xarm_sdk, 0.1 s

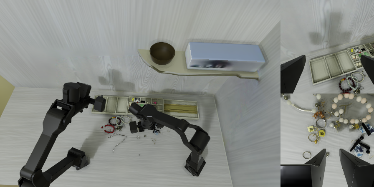R 193 -47 49, -2 -2 -100, 23 -97 2, 21. L 281 226 295, 75 -23 -62, -30 -95 -1, 86. Camera -91 -5 986, 49 0 -87, 4 -100 2
right.set_servo_cartesian([193.2, -46.5, 49.3, 178.9, 1.2, 13.1])
right.set_gripper_position(207)
left.set_servo_cartesian([280.8, 225.8, 295.3, -178.7, -51.9, -18.4])
left.set_gripper_position(850)

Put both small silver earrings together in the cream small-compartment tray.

right.set_servo_cartesian([164.7, -43.9, 37.0, 178.9, 1.2, -3.4])
right.set_gripper_position(209)
left.set_servo_cartesian([281.0, 225.8, 295.0, -178.8, -51.9, -18.4])
